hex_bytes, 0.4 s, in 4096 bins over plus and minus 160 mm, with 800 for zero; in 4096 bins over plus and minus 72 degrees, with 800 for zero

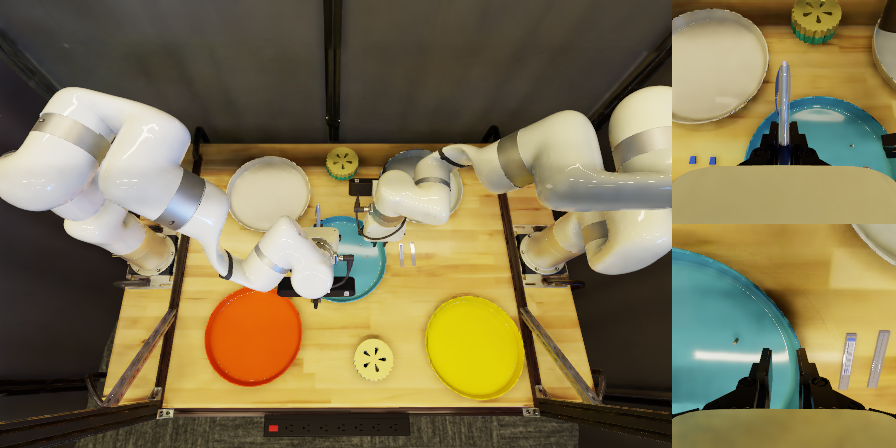R 122 958 334, -1 100 -5, 100 1 1, 19. L -41 881 333, -1 79 61, 100 1 0, 10. Camera 1015, 0 93 37, 100 0 0

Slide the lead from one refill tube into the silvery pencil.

7FAABD8B07FE7C5802C67800800800800800800F4F
